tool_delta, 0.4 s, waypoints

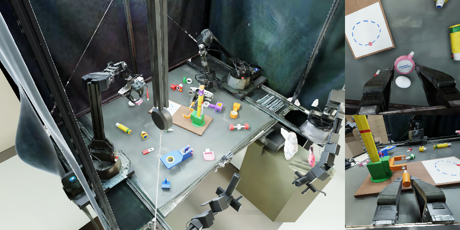R 115 971 1064, -53 -2 -85, -84 13 52, 14. L -196 921 1038, 31 94 -14, -70 13 -70, 41. Camera 1017, 0 71 71, 100 0 0

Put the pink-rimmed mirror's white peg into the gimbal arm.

R503497500502501500486 L543463509505513521459
